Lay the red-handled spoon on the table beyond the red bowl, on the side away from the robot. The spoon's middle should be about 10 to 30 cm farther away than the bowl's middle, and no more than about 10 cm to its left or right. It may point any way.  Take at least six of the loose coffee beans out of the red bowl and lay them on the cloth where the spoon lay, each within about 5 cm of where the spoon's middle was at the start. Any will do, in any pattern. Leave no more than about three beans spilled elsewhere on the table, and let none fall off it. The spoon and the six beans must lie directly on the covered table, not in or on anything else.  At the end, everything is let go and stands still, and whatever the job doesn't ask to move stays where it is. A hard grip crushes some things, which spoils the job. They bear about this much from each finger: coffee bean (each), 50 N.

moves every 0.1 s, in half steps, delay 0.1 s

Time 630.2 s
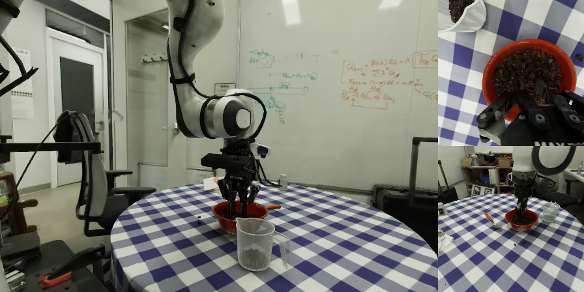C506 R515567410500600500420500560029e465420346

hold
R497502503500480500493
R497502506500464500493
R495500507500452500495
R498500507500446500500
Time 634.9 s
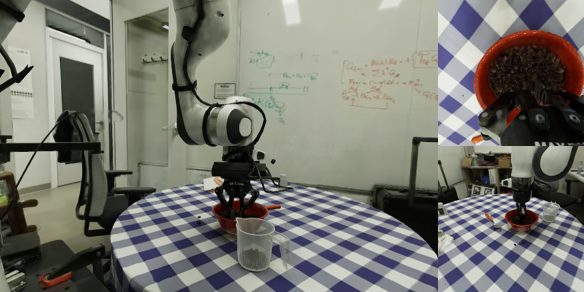C506 R515572412500600500402500519019e470424346

R496502498500500500482
R499502496500500500491
R500502494500500500492
R500502494500500500492
R500502494500500500492
R500502494
R500502494
R500502494
R500502494
R500490494
R500478494
R500456494
R500434494
R500434494
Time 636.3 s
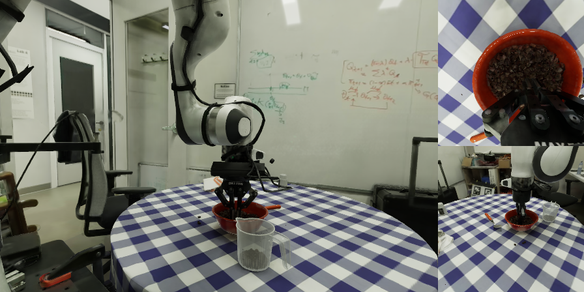C506 R515571413501600500402500518008e469423345

R497444494
R493458493
R490470492
R490476495
R492478497
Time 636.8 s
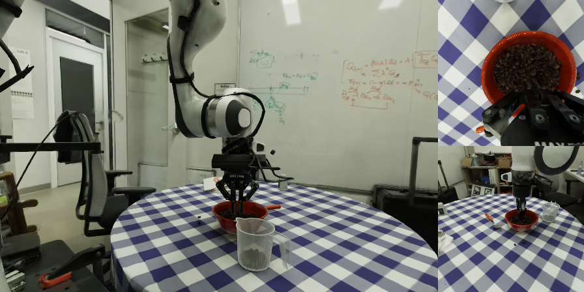C506 R515567412502600500402502518008e467420344

R493478498
R496482498
R499490499
hold
hold
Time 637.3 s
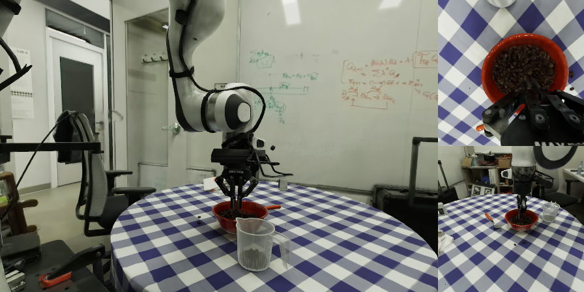C506 R514563412500600500402500519008e466418342

R500504500
R500504503
R501504504
R503504503
R503504503
R503504503
R503504503
R503504503
R475476512
R448450520500502500492
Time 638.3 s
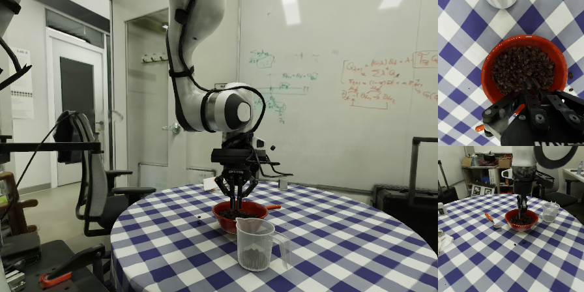C506 R514563412500600500402500518008e465418342

R421450526
R403456523499506499492
R397468518497508497492
R394480515496508498492
R397486515497508497492
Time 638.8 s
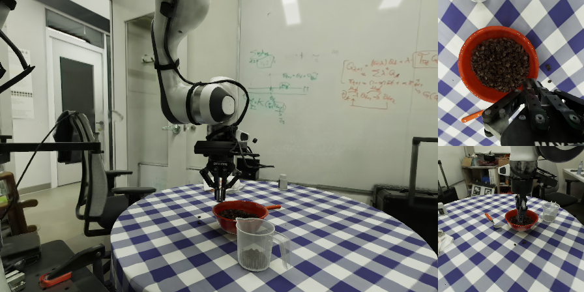C506 R499559418499600501402498518008e459414343

R403488518497508497492
R411508518500508497492
R421524517502508496492
R443528511502508496492
R471542504502508496492
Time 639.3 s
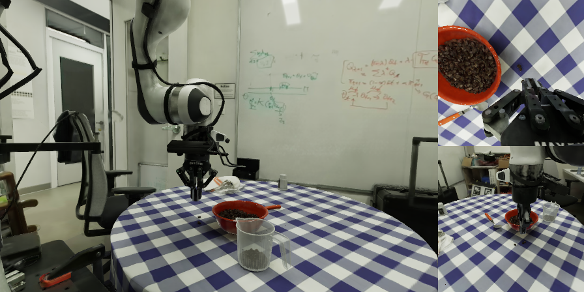C506 R482561422497600499402498520008e455413345

R496550501500506494492
R511556501500506494492
R513554502500506494492
R512544508502504493492
R512536511502504493492
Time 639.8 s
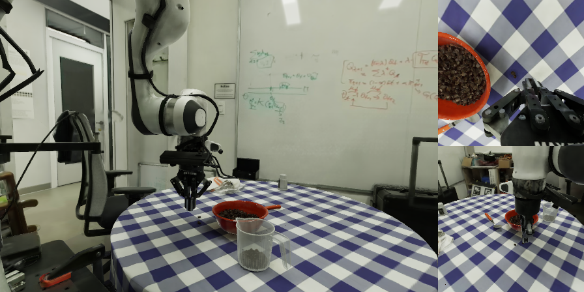C506 R480569420497600499402498522008e456416349

R512528513502504493492
R513524515502504496492
R513520515502502496492
R512520516502502496492
R512522516502502493492
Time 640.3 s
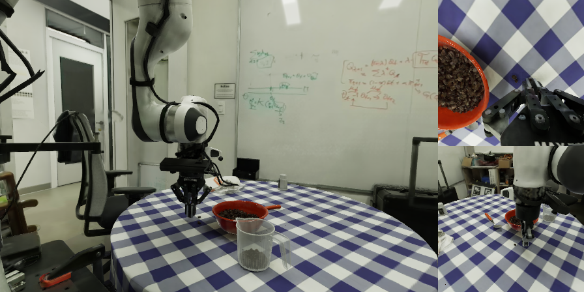C506 R481572420497600499403497522008e458419351

R512520513502502493492
R512520513500502494492
R509514513500502494514
R511510515500502494509
R511508515502502493509
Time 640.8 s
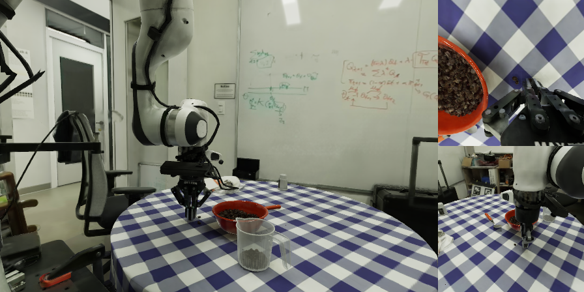C506 R481574420497600499403498522017e458420352

R509508513502502493500
R509506513500502494500
R507506510
R505504509
R504504504
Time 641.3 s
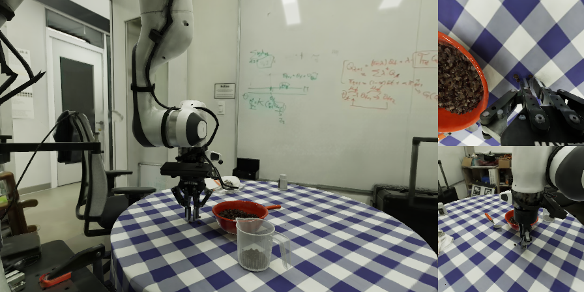C506 R482575421499600499403500523017e458420353

hold
hold
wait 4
R493450501
R489404502501496501500
R519382494501492501500
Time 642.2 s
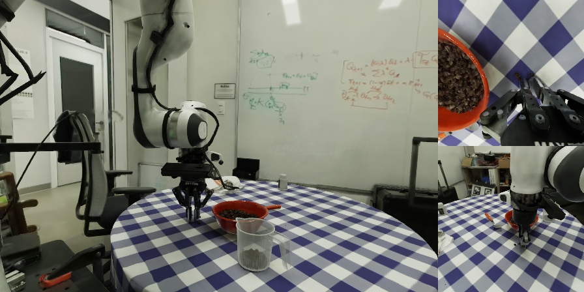C506 R482574423500600500403500523017e458420353

R548372475499488501500
R576404456497486503500
R586442446497488503500
R585474448497488506500
R557492462495490507500
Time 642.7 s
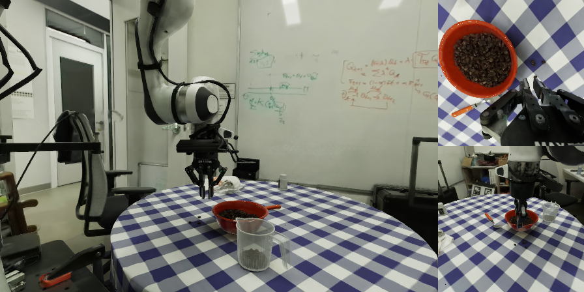C506 R496558420503600501402503518017e456413344

R557498470497490508500
R562500476498490507500
R569504478498488507500
R560506480498490507500
R546522485498490507500
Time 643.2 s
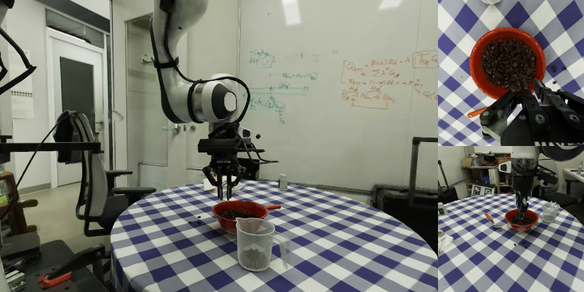C506 R508557416503600501401503514017e460414342

R529532490498492507500
R517540495497492508500
R513538496498492507500
R514534498500492506500
R514526498500492503500
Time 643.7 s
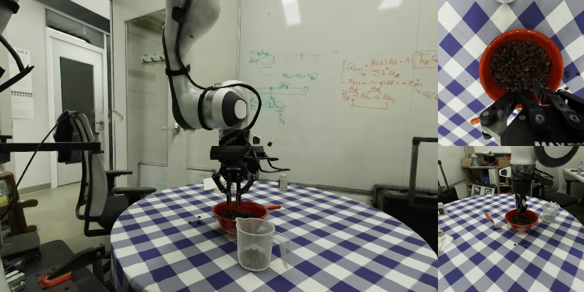C506 R513563414501600500401501512017e465418343

R514522498500492503500
R513520499501492501500
R513520499501492501500
R513520499501492501500
R510514499501494501500
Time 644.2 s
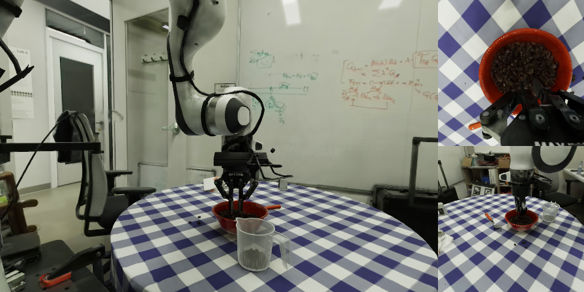C506 R514566413501600499401501510017e467420344

R508508500501494501500
R508504500
R506502500501494501500
R506502500
R504502499
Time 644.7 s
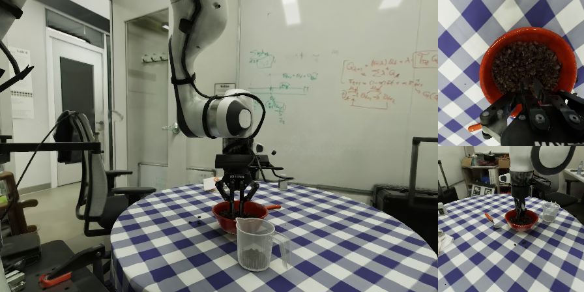C506 R515567414501600499400501509017e468421345

R504502499
R503502497
hold
hold
R496498504
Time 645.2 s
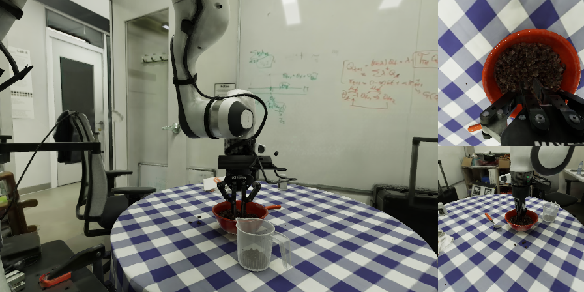C506 R516568413500600499400501507017e468421344

R494498505
R496498504
hold
hold
hold
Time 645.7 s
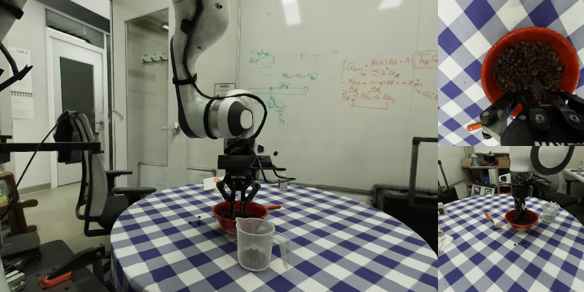C506 R516568413500600500400500507017e468422344

hold
hold
hold
R497502500500484500507
R497506500500468500507
R497512500500472500500
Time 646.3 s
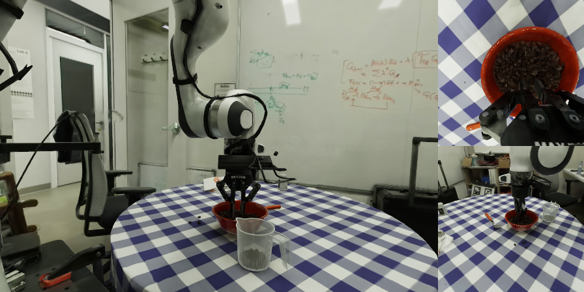C506 R516568414500600500400500504022e469422344

R500518497500480500500
R503522497499490499500
R504524499499494499500
R506524500500494497500
R507520499499496496500
